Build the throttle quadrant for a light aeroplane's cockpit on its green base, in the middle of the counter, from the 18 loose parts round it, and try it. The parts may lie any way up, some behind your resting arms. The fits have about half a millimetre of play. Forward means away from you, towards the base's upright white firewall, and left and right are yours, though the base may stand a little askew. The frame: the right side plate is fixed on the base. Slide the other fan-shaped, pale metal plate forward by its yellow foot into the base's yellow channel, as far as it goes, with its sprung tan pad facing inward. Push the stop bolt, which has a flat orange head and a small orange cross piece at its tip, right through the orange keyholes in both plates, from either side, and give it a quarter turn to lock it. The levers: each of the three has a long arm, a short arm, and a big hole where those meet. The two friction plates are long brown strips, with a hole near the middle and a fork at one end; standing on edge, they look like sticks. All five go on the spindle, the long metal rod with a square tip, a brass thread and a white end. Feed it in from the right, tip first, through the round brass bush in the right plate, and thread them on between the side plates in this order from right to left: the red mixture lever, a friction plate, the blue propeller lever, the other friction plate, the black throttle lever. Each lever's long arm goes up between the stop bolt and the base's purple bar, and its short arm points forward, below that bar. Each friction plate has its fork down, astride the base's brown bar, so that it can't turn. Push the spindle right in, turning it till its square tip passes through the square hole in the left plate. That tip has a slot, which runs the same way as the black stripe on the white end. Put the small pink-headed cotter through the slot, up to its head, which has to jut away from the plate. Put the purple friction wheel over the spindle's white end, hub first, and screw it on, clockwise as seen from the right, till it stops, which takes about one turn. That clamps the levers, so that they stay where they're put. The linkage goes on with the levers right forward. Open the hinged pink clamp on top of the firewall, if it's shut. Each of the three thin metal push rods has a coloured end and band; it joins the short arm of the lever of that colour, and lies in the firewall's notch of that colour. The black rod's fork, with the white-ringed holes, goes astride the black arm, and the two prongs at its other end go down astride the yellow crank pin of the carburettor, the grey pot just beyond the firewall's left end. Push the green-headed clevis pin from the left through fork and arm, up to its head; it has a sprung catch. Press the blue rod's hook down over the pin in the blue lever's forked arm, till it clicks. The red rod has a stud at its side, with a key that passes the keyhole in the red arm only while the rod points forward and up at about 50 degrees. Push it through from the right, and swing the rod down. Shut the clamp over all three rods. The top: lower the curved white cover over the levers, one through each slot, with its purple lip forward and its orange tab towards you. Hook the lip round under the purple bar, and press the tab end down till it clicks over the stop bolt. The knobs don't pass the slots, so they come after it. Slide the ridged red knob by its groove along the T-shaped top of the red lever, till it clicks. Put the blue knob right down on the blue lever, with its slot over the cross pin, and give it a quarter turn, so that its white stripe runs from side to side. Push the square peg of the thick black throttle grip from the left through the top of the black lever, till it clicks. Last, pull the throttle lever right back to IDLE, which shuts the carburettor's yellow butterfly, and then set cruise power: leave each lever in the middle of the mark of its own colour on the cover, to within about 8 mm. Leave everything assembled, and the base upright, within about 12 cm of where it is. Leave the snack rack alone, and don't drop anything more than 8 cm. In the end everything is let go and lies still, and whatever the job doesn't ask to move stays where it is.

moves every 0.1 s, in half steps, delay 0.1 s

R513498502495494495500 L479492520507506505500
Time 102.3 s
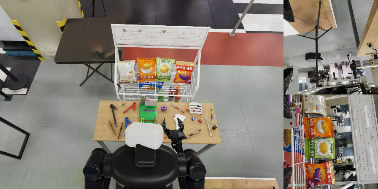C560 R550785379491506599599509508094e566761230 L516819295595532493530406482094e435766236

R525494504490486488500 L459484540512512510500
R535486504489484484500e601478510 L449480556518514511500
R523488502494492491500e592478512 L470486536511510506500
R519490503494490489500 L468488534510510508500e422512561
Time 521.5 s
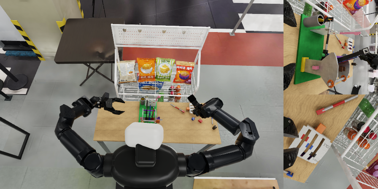C560 R609810401520587544582461541022e627711312 L467802402588547504505500400080e391720335

R569524499488536502500
R571526497488536500500
R570528495486536503500
R571528497486536503500
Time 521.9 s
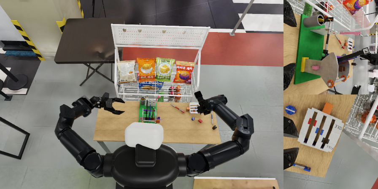C560 R622814401527592530591466523022e623711319 L467802402588547504505500400080e391720335

R572528495486536503500
R566526494488532502500
R558522493490528500500
R546518494492522499500
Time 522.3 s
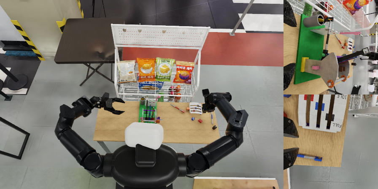C560 R635820400530594514595469504022e618713328 L467802402588547504505500400080e391720335

R528510497496512501500
R524508496496512501500
R522510496494512501500
R522510496496510501500
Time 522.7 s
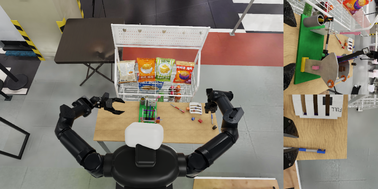C560 R640822400530595508595471495022e613715333 L467802402588547504505500400080e391720335

R524508496496510499500
R519508494496508499500
R516506497498508498500
R519506494496508501500
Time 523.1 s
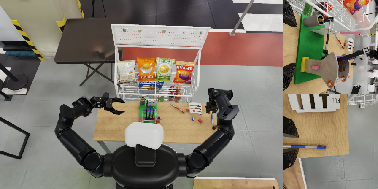C560 R643824399530595503595470490022e609717337 L467802402588547504505500400080e391720335

R516508497496508501500
R514504497
R509502496
R504500497
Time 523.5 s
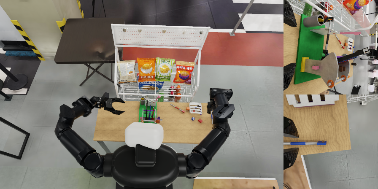C560 R645825399530595501595471486022e605719340 L467802402588547504505500400080e391720335

hold
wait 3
R506516497
R508526497500500502500
R509526496
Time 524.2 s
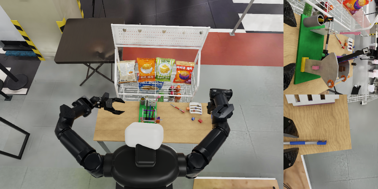C560 R646826399529596500595471486022e604720341 L467802402588547504505500400080e391720335

R510520498
R506518501
R506516501
R506514499
